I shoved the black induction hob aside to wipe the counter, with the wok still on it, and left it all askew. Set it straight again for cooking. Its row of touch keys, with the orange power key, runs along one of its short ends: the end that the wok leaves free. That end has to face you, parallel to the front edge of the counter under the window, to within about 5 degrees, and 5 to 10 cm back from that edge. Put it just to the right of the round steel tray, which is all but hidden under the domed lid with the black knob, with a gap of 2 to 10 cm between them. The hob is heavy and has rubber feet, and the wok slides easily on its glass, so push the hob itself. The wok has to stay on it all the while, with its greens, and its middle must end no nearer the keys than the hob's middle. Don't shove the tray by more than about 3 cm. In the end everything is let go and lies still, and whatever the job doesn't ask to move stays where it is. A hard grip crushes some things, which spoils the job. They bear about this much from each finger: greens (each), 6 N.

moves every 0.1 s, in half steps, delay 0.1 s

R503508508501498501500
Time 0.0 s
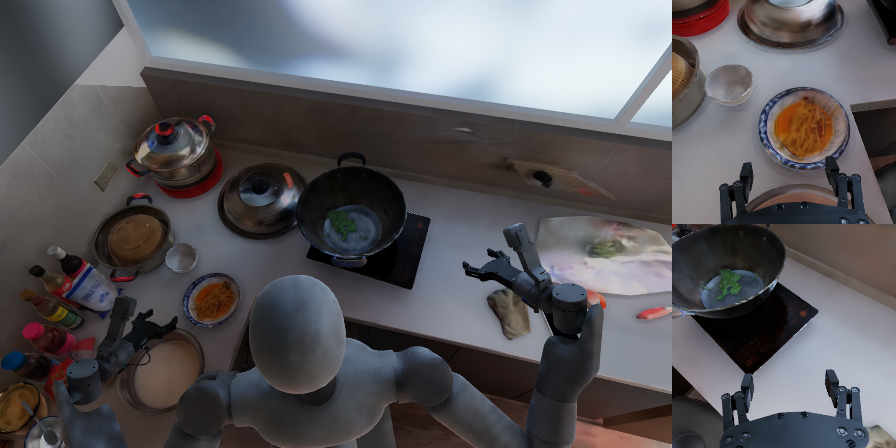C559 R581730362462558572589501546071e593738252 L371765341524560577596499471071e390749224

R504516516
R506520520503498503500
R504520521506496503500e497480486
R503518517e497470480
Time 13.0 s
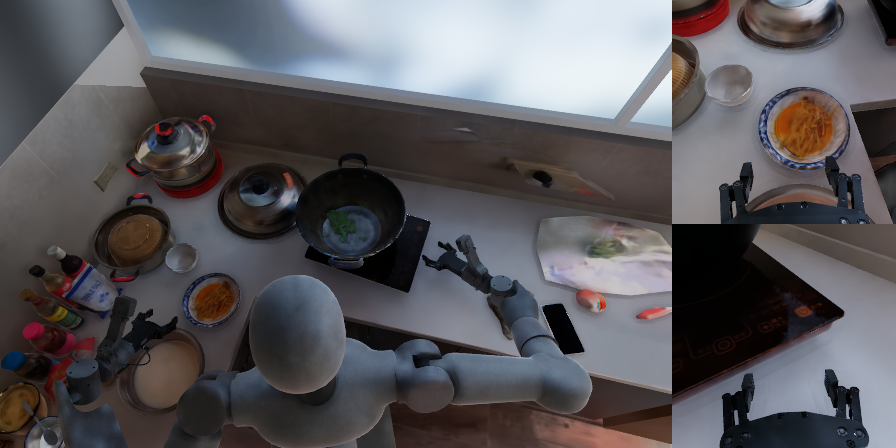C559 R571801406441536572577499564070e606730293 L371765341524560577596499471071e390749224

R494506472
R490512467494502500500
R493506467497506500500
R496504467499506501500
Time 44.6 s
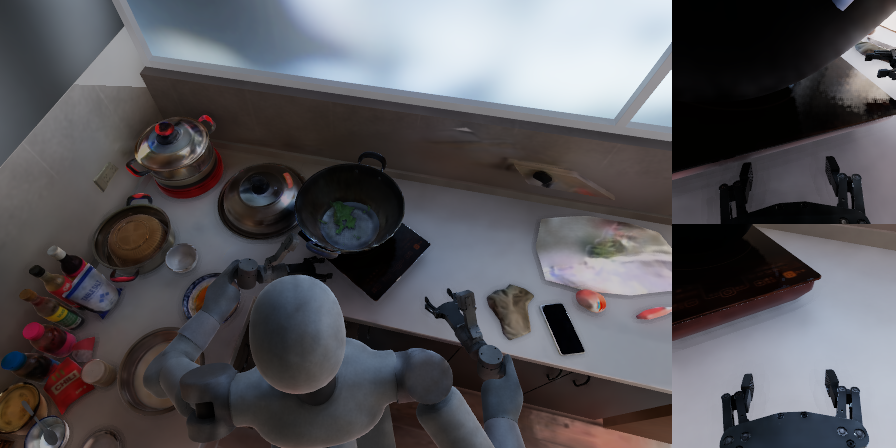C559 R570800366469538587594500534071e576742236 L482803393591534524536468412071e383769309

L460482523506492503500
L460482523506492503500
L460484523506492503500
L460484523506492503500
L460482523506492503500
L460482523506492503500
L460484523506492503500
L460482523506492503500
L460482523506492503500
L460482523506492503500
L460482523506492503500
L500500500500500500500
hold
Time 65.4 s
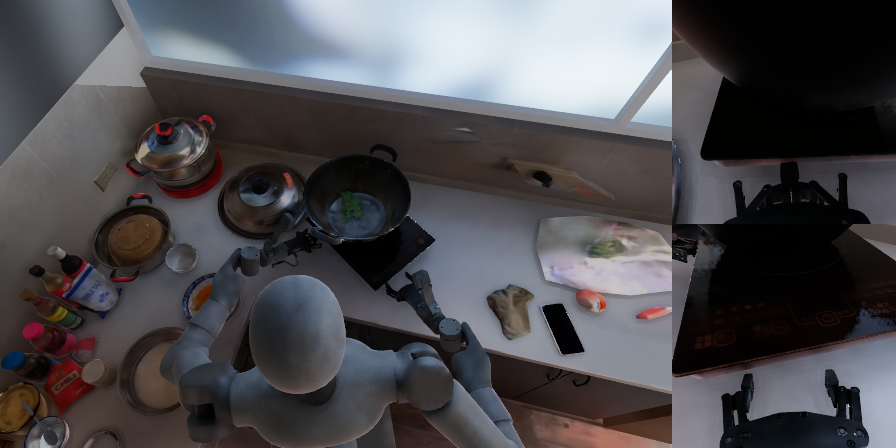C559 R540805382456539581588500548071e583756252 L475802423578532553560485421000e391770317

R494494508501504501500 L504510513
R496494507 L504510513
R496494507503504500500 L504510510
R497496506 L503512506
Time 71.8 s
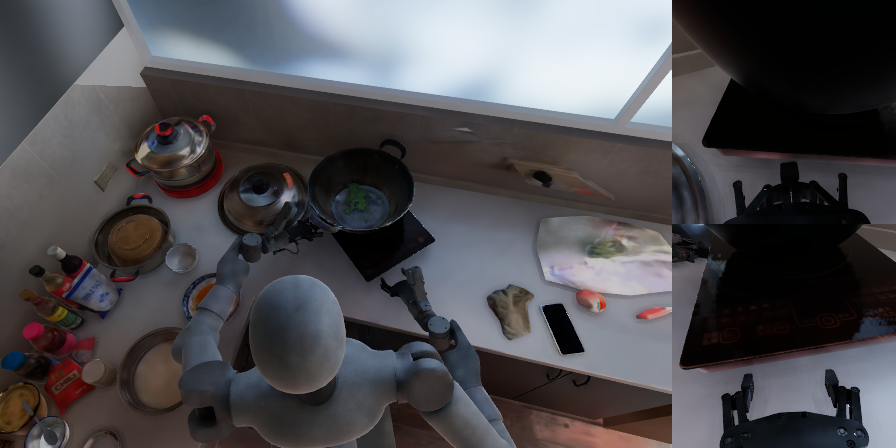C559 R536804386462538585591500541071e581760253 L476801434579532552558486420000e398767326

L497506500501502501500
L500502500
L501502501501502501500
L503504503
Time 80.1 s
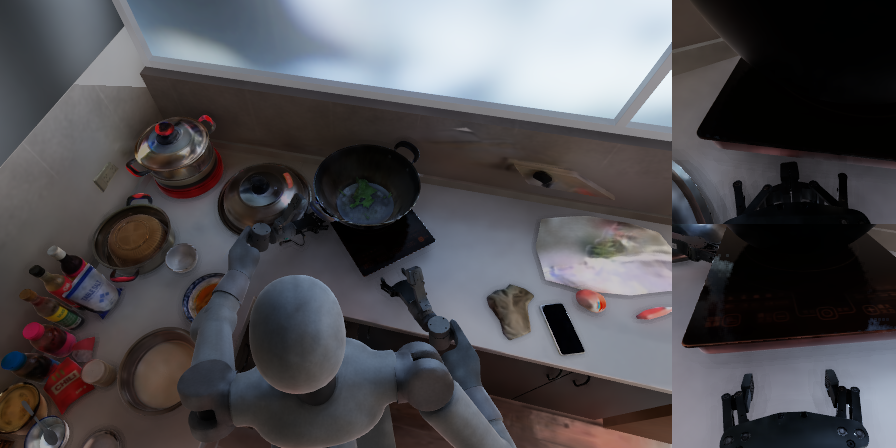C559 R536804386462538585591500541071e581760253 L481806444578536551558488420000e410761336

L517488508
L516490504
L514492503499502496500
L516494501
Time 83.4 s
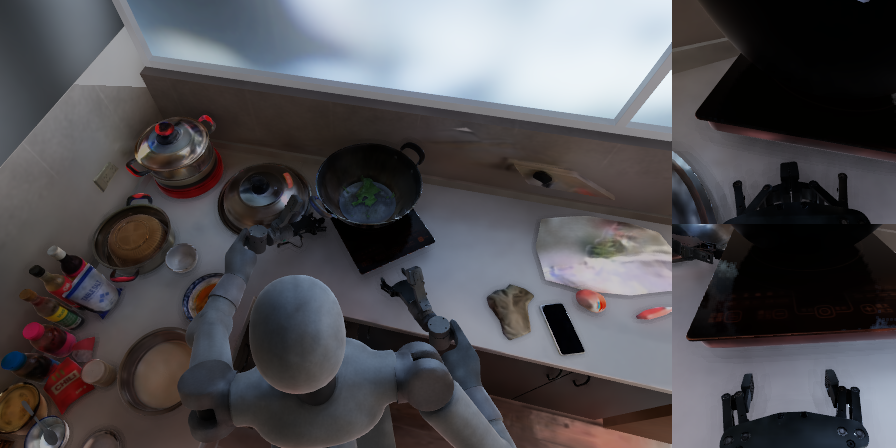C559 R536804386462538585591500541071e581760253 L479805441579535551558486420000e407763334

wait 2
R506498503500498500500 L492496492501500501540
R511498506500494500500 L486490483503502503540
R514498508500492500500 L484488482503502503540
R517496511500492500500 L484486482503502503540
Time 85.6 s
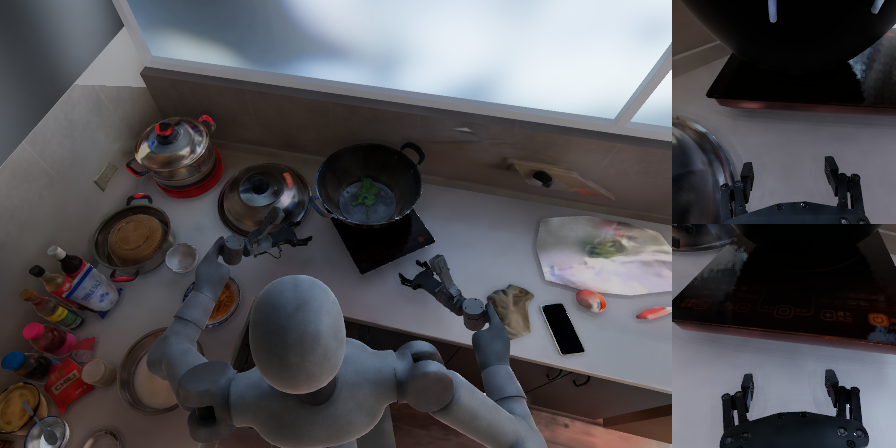C559 R551804391443538573579501561071e591755265 L463796425578539549555496416070e384763318

R521498510500492500500 L480484480
R523496511501494499500 L480488480501502501500
R520496511501494499500 L482486482
R516496510500494500500 L486488486
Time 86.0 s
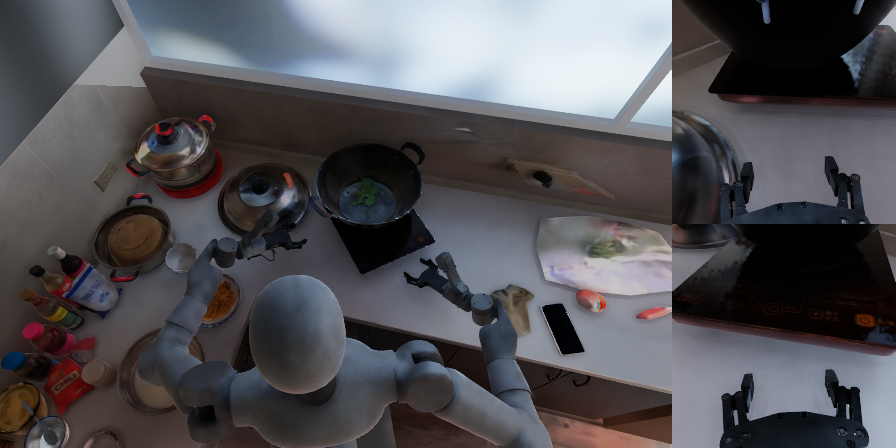C559 R555804393439538570576500565071e593755269 L459793421578540549554498416070e380762315

R516498510501494501500 L486488486
R517500508501494501500 L483488483499500501500
R518500510500494500500 L480486480
R517498511500494500500 L482484482501502501500
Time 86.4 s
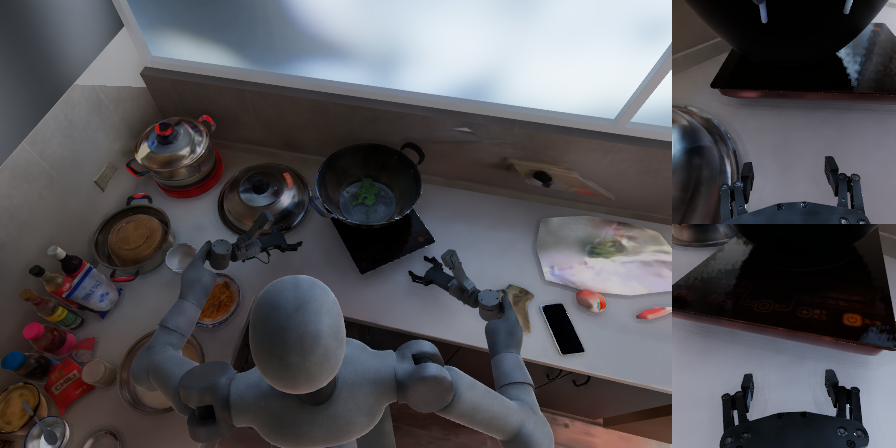C559 R558804394436538567573501569071e595754273 L455792418577541549554498416070e377761312

R520498511500494500500 L482486482
R520498511500494500500 L482486482
R516498510500494500500 L486488486
R513500510500494500500 L484488484500502500500
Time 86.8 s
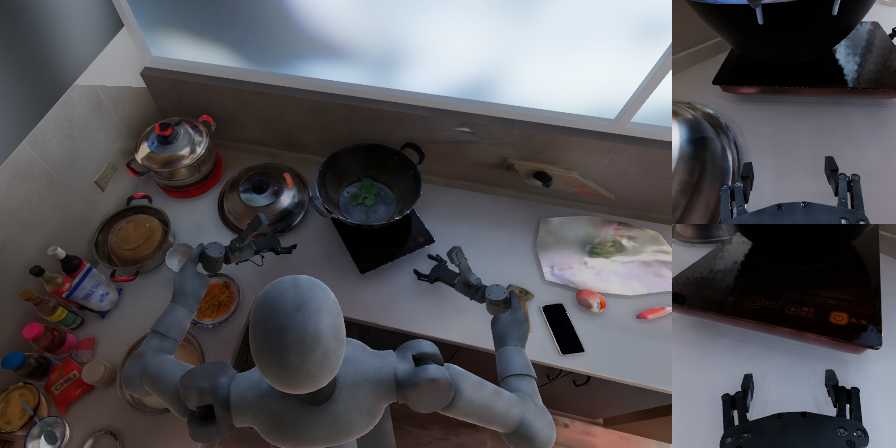C559 R562804396433538564569501572071e597753277 L451789414577541548554499416070e373759308

R514500511503494500500 L484488482
R516498513503494500500 L483488483499500501500
R514498511 L486488483
R513498510500496500500 L487486484501502501500
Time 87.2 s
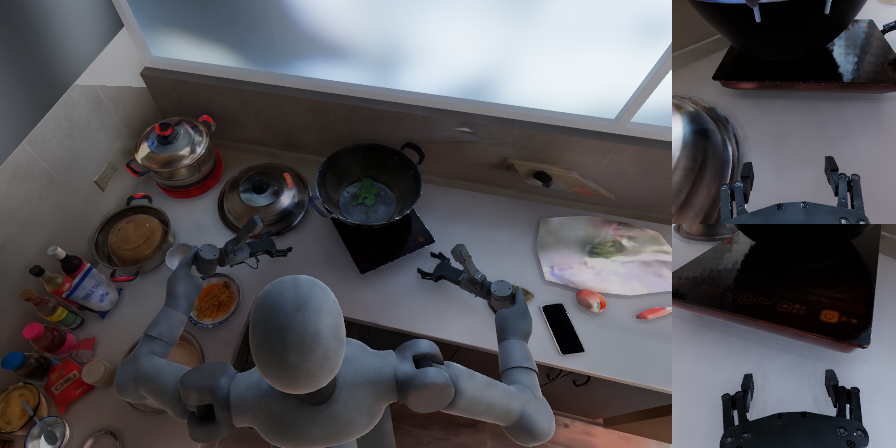C559 R565804397431538561566500575071e597754281 L448788411577542548553498415070e370757305

R511500508 L489490486
R511498511500496500500 L490490490
R508498508 L492490489
R508496508501496501500 L492490489
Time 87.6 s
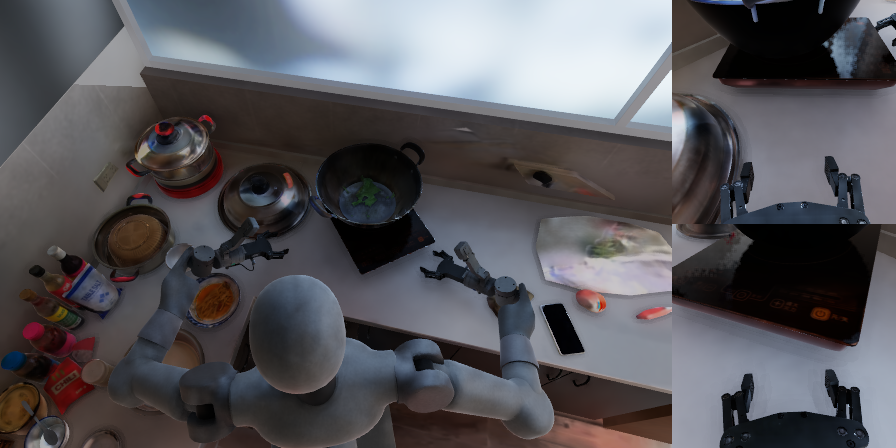C559 R567804399429538559564501577071e598754285 L445786408577543547553499415070e368756303

R504498504 L496492493
R506498506 L497494494
R506498506500498500500 L496492493500502500500
R506498506 L494492492
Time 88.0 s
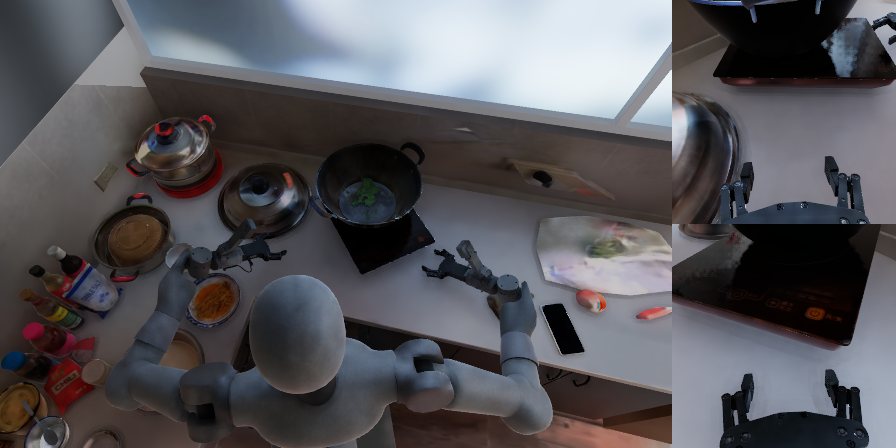C559 R569805399428538558563501578071e598754287 L444786407577543547553499415070e367755301

R504498507501498499500 L496492493
R503500506 L497492494
R504500504 L497494494
R504500504500498500500e507488513 L497492494
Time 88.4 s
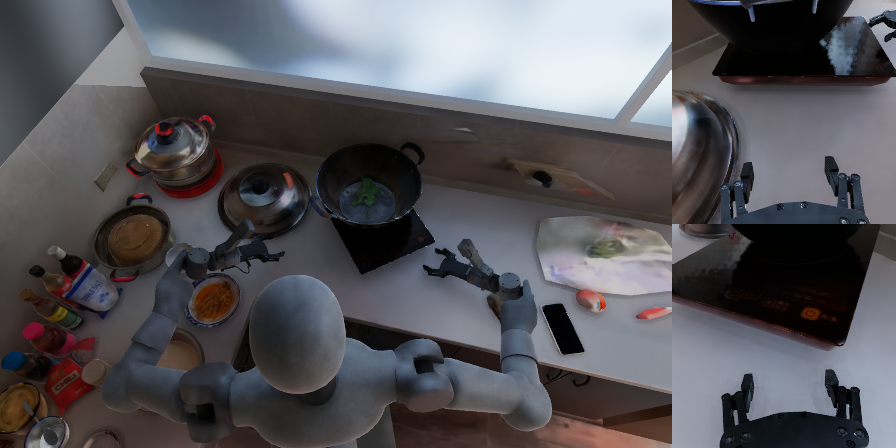C559 R570804400427538557562500578071e598754289 L442785406577543547552499415070e366754300

R503500503e508486514 L497494494
R504500504500498500500 L499494496
R504500504 L499494496500502500500
R503498506500498500500 L499492496
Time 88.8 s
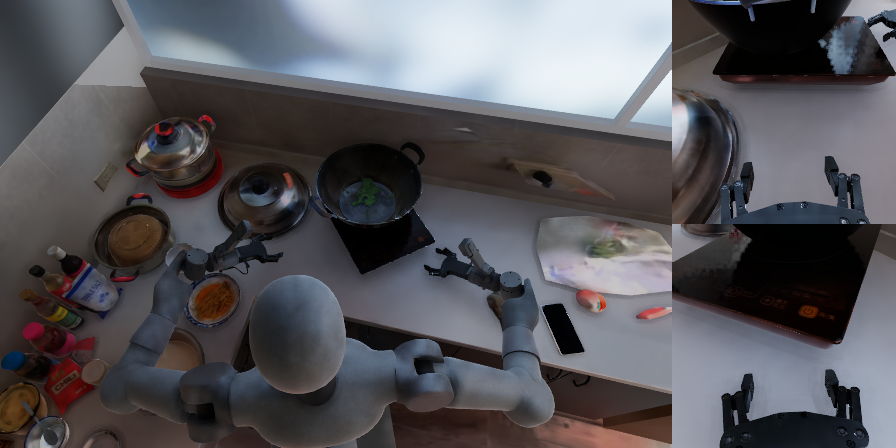C559 R570805401427538556561501579071e599752290 L442785405577543547552499415070e365753299

R501498504 L496492496
R504498504 L497492494
R503500503501498499500 L499492496
R503500503e507486513 L499494496
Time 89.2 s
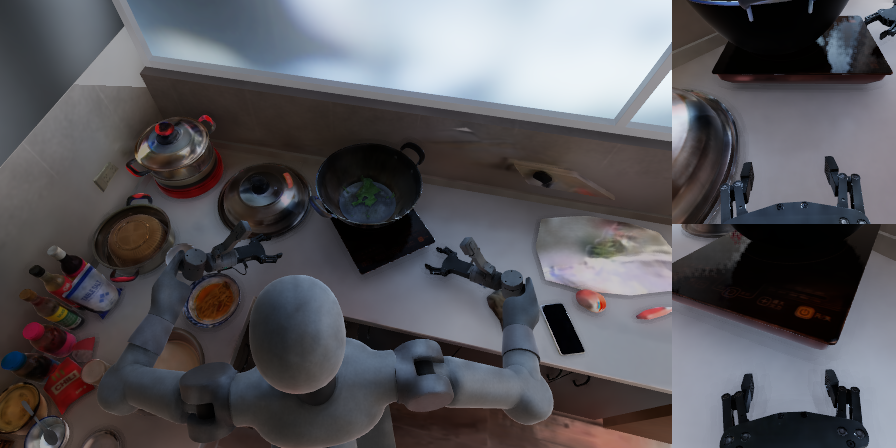C559 R571805401426538556560501580071e599752292 L441784404577544546552499415070e365752298

R503500503e507484513 L499494496
L500494497
L501494499
R500498503 L501496499
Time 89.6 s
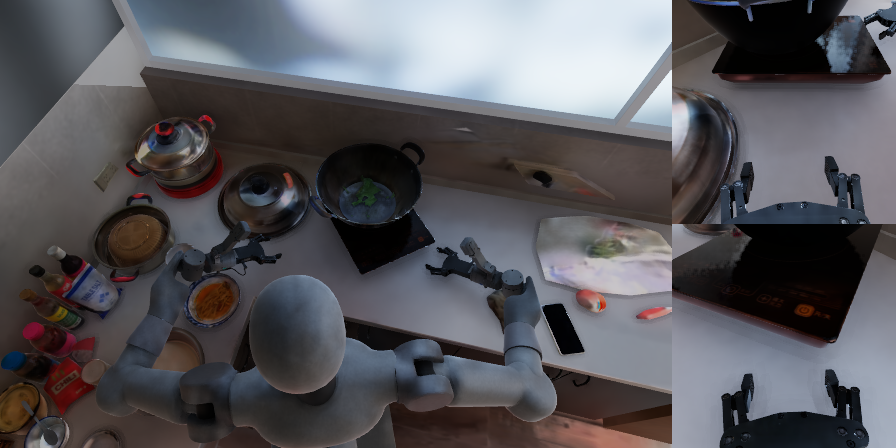C559 R571805401426538555560500580071e599751293 L440784403577544546552499415070e365752298

R500498503 L501496499
hold
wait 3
R497502511
R492504523
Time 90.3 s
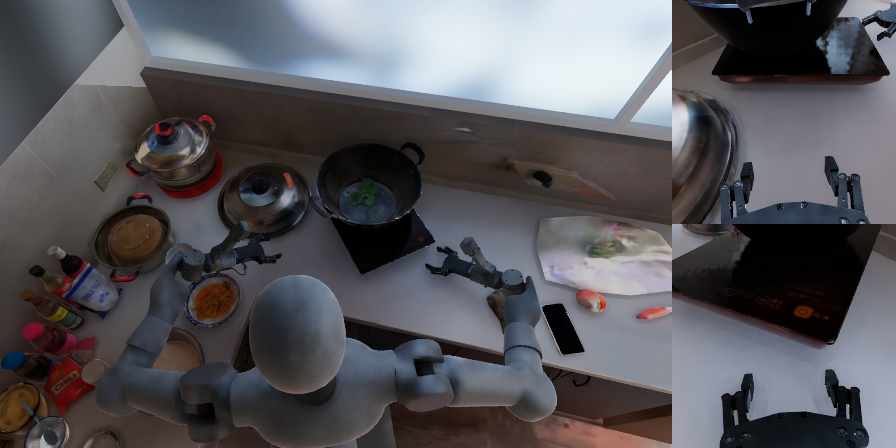C559 R571805402426538555560500580071e599751293 L440783403577543546552499414070e364752298

R487504527
R489504520
R492504520
R490506524
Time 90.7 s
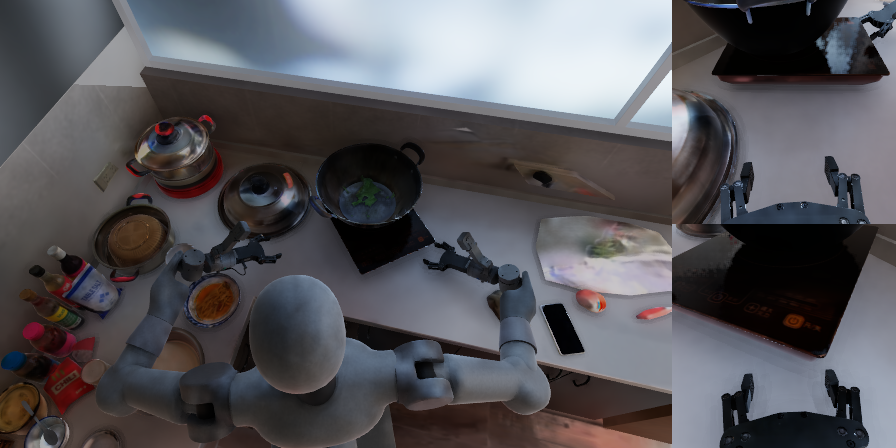C559 R570805407426538556560499580071e598753297 L440783403577543546552499414070e364752298

R487506527
R489504520e496500524
R486504511e500496514
R486506506
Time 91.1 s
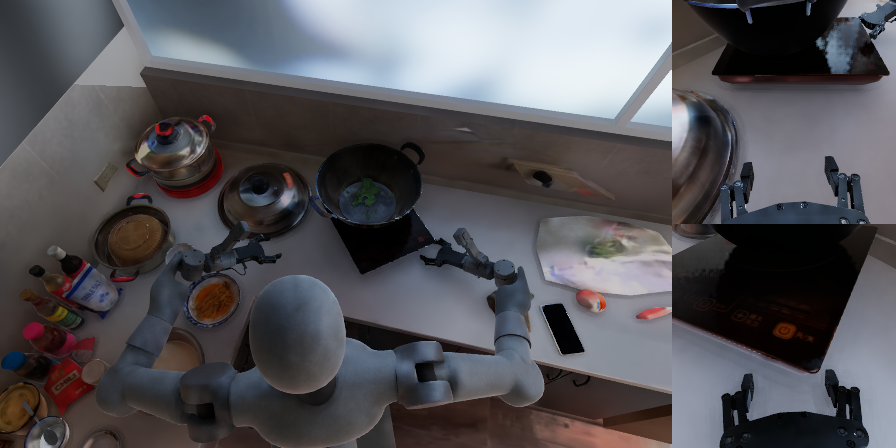C559 R568806411426538556560500580071e597755301 L440783403577543546552499414070e364752298

R483504500
R483504494
R487502493
R490498496
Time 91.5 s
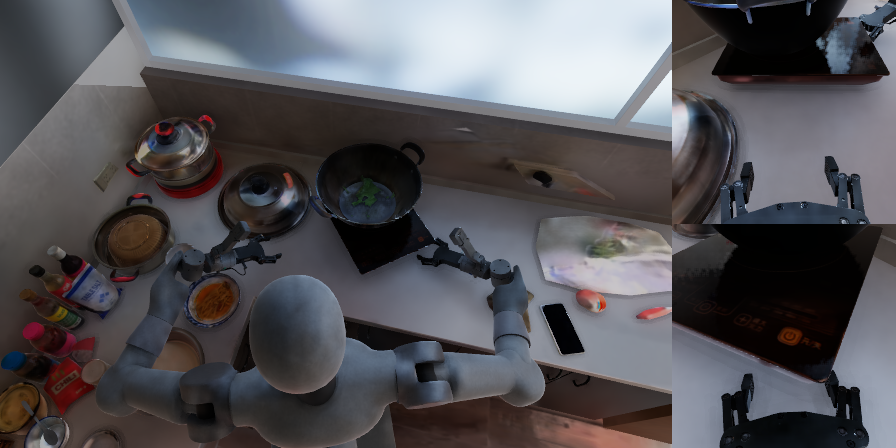C559 R566807411426538556560499580071e597754301 L440783403577543546552499414070e364752298

R492492500
R492488500
R490484501
R489480503
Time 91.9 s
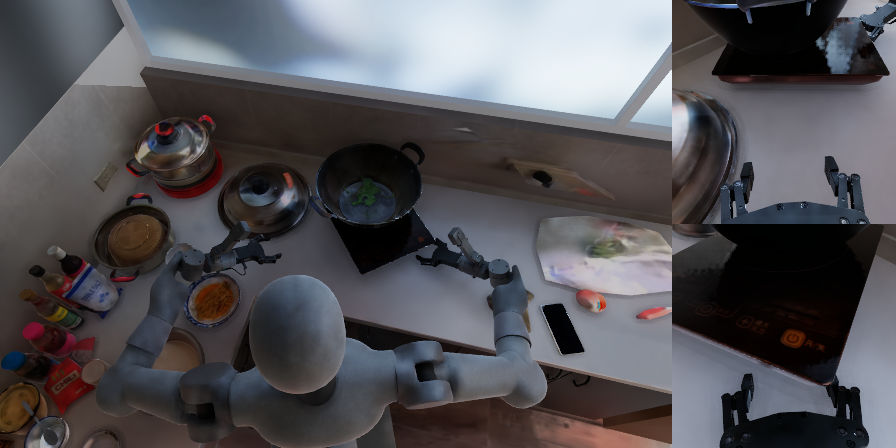C559 R565807411427539556561500580071e597754300 L440783403577543546552499414070e364752298

R487474504
R487470504
R489466506504496504500
R490464507506496506500
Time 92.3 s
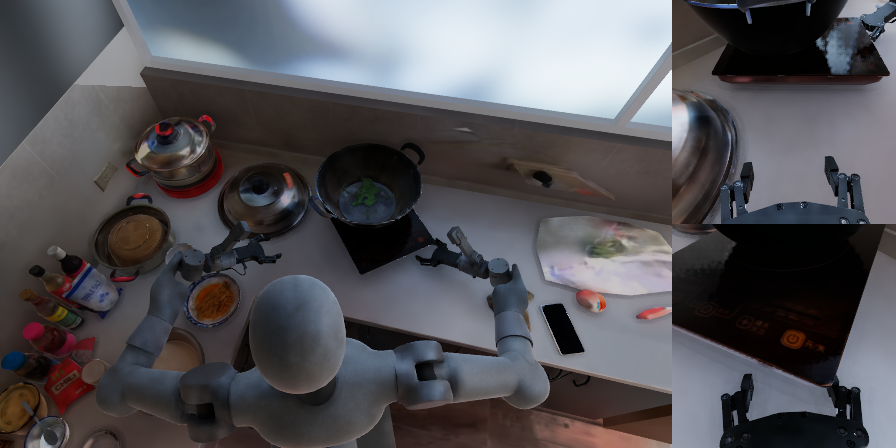C559 R564807410427541555561501580072e598752299 L440783403577543546552499414070e364752298

R489464508507498504500e508484500
R487464507507500504500e510482496
R483472497506500503500
R480474494506500503500
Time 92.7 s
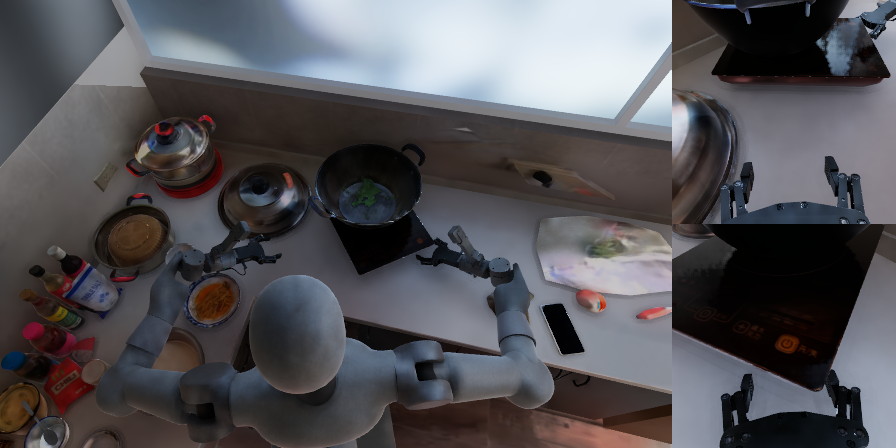C559 R564805410427541555561502579072e599750299 L440783403577543546552499414070e364752298

R475474489506500503500
R472474483506502503500
R475474486507500504500
R473476484507500504500
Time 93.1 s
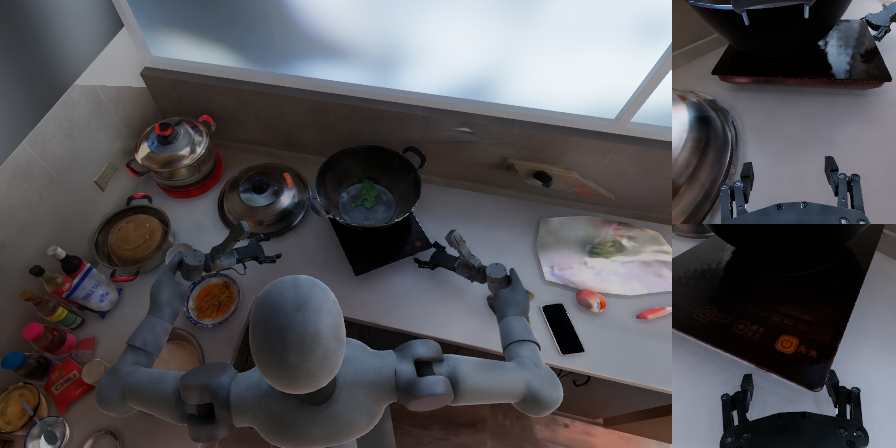C559 R562805407429541558564502577072e601747294 L440783403577543546552499414070e364752298

R470474484506502503500
R469474480506502503500
R473476487506500503500
R472476489506500503500
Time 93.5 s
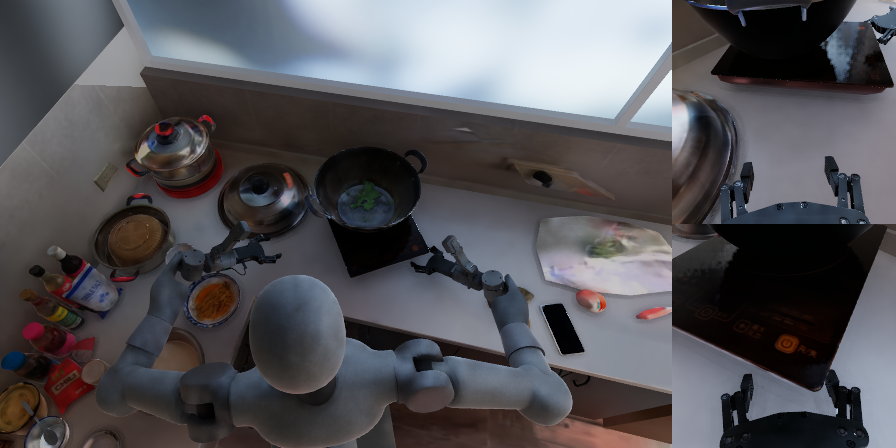C559 R560805403432541560567501575072e603744289 L440783403577543546552499414070e364752298

R469474486506502503500
R466476480506502506500e499498470
R470476487506498506500e496504479
R472476489506500503500
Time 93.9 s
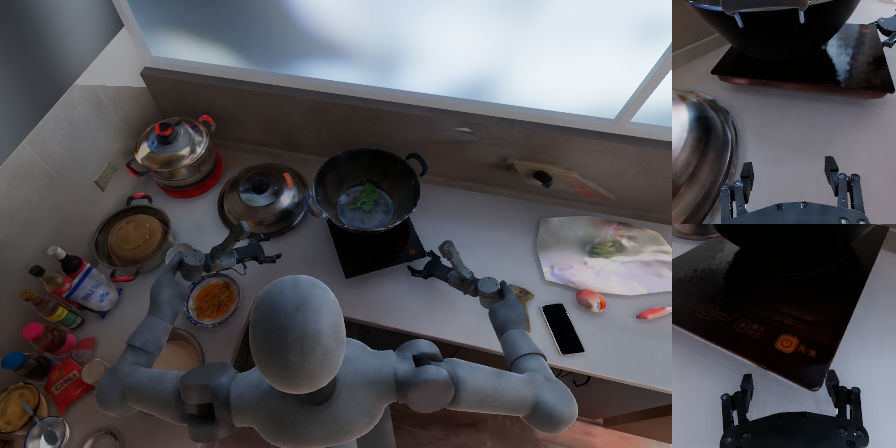C559 R557805399434541563569501572072e603742285 L440783403577543546552499414070e364752298

R467476484506502503500
R463476480506502503500
R466482483
R463486480503496503500
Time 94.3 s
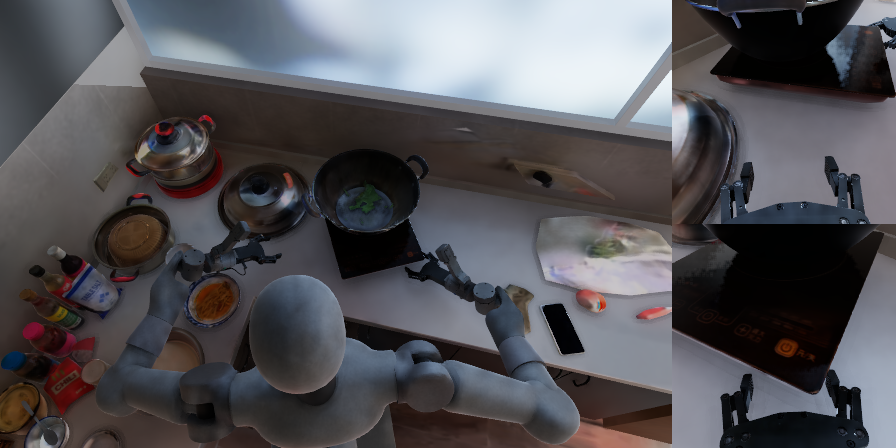C559 R555803397437540566572500569072e603741280 L440783403577543546552499414070e364752298

R460486477503498503500
R455486472501500504500
R460488477
R460488477501496504500
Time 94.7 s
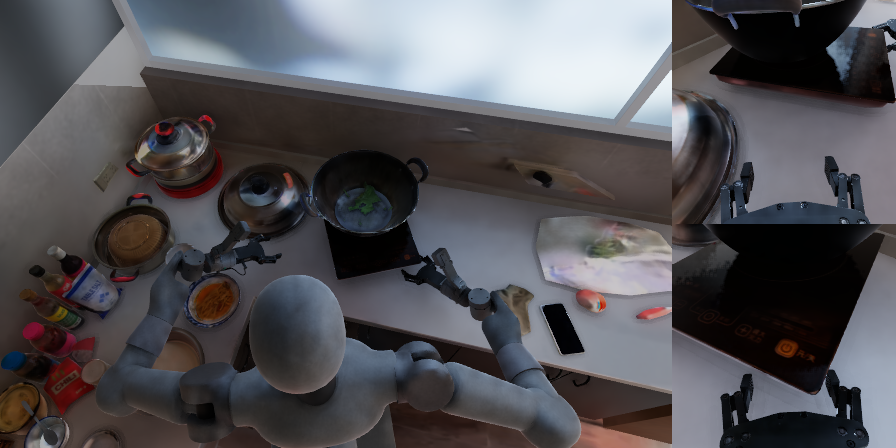C559 R552803394439540569575500566072e602741276 L440783403577543546552499414070e364752298

R458488475503498503500
R452488469503498503500
R459488476
R460490477501498504500
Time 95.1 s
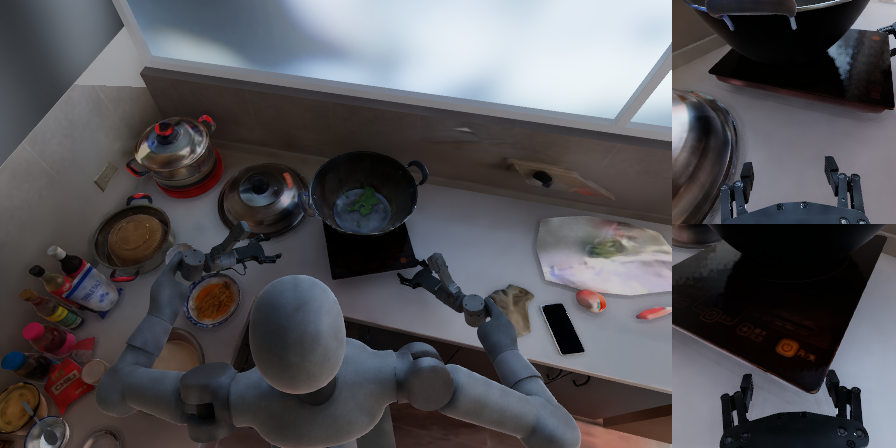C559 R548803391441539571577499564072e601742272 L440783403577543546552499414070e364752298

R458490475501500504500
R452490469500498503500
R459490476
R459490476500496503500e489508480
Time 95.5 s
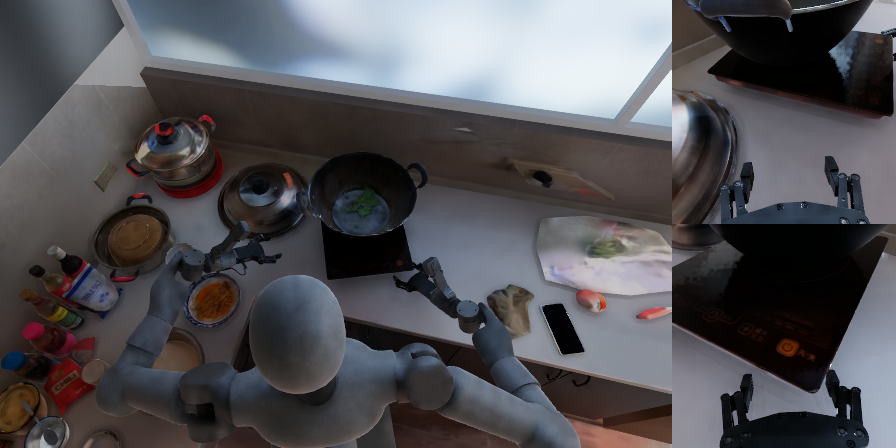C559 R545802388444539573579499561072e600742269 L440783403577543546552499414070e364752298

R455492475501500504500e487510476
R450490470
R458490475500496503500
R456492476500496503500
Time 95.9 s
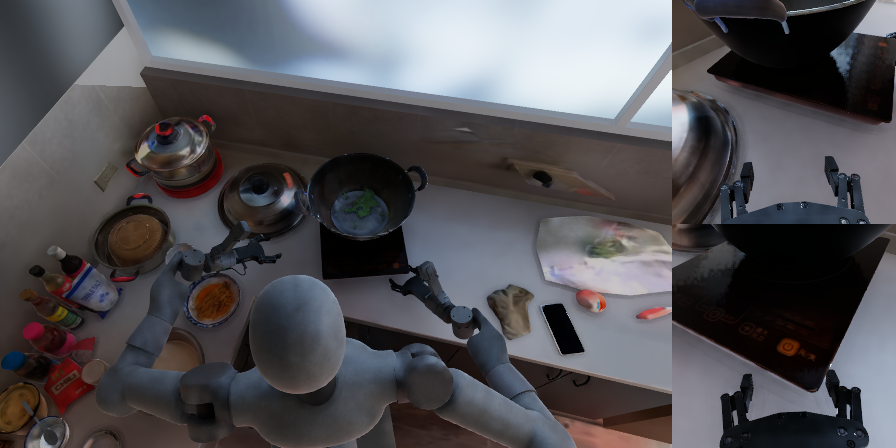C559 R542802385446539575581499559072e598743265 L440783403577543546552499414070e364752298

R455492475500498503500
R448492470501500504500
R455492475
R455492475500496506500
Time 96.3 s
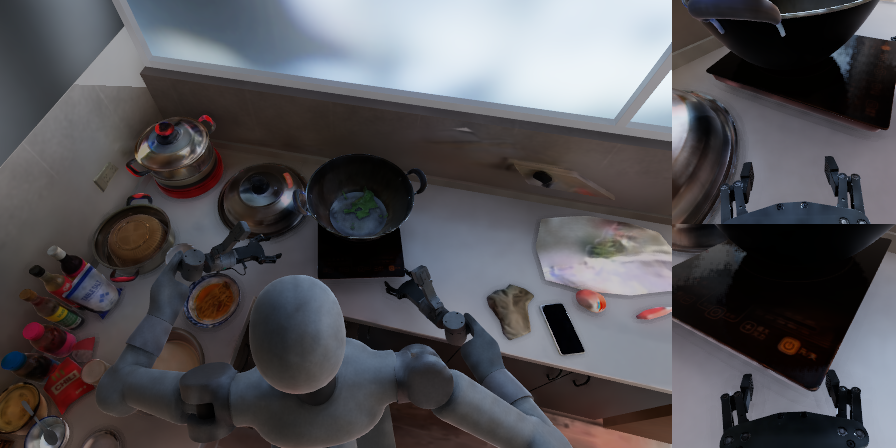C559 R538802383449539577583498556072e597743262 L440783403577543546552499414070e364752298

R452492475500498503500
R446492472499498504500
R453490476499496504500
R453490476499496504500
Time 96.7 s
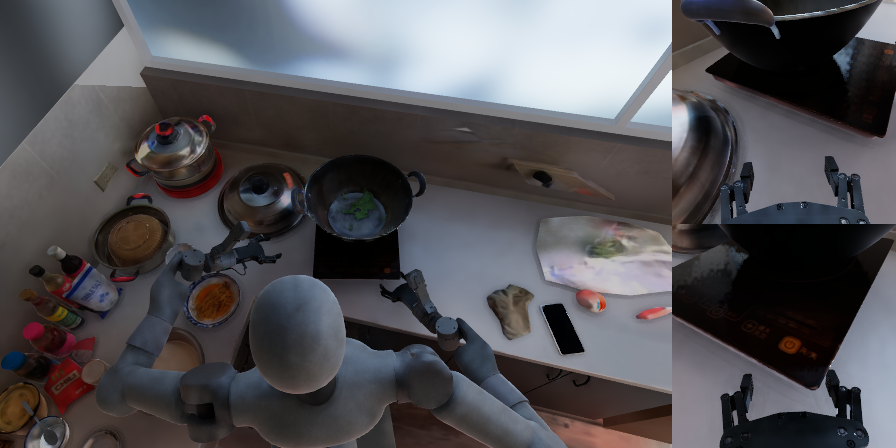C559 R534802380452539579585498553072e595744260 L440783403577543546552499414070e364752298

R452492475501498504500
R448490473501498504500
R455490477
R453492479499498504500
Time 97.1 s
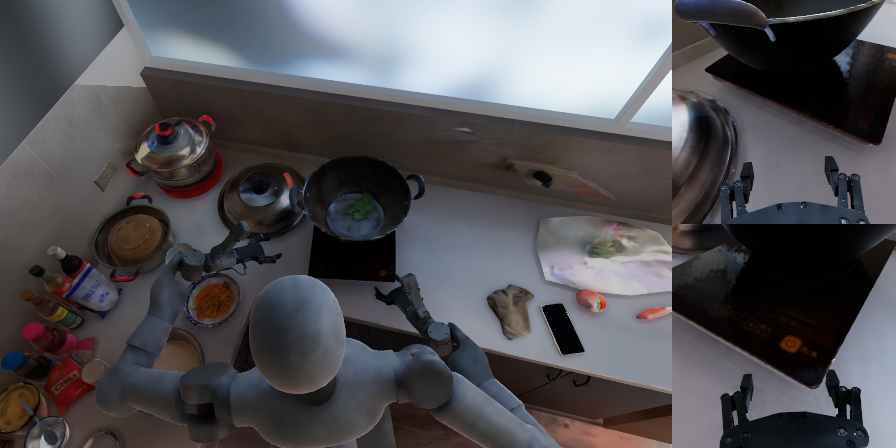C559 R530802378454538580586498550072e594745258 L440783403577543546552499414070e364752298

R452492477
R445490473500498506500
R452490477500496506500
R455490480500498506500
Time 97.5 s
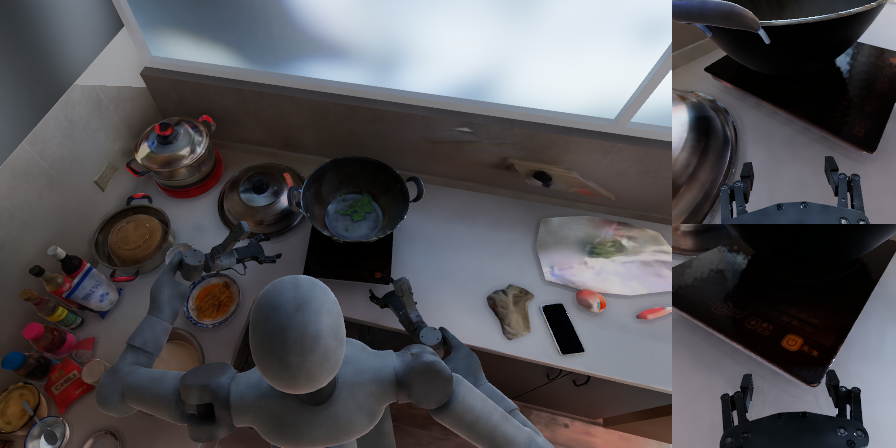C559 R526802376457538582588498548072e592746257 L440783403577543546552499414070e364752298

R500500500500500500500
R500500500500500500500
hold
R494498497
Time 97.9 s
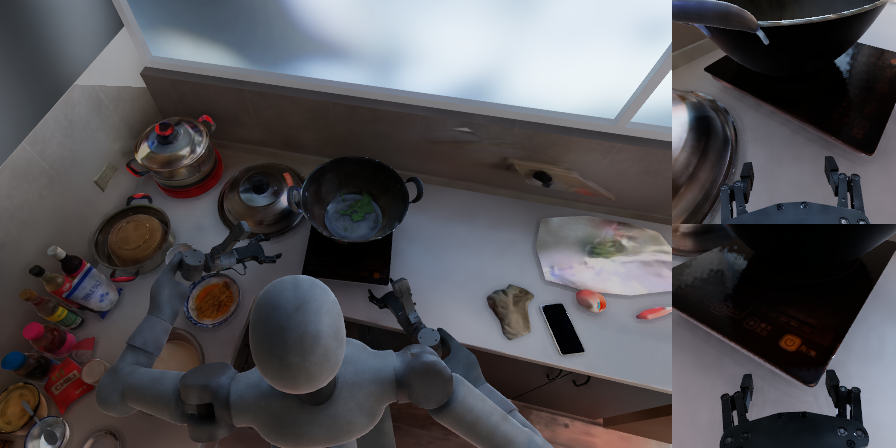C559 R525802375458538582588497547072e592746257 L440783403577543546552499414070e364752298

hold
hold
L507502496500500503500e497496500
L521512484500498506500e492488494
L538524465501498510500e486478486
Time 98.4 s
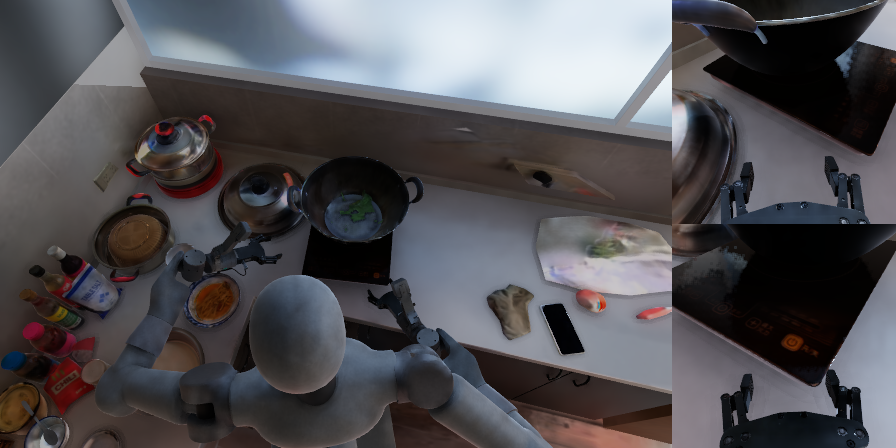C559 R525802375458538582589497546072e592746256 L441784403577544547552500415070e364751297

L552536442500498511500e480472480
L558540422497496508500e479466476
L555542405494494508500e479462470
L547540400493492507500e482462470
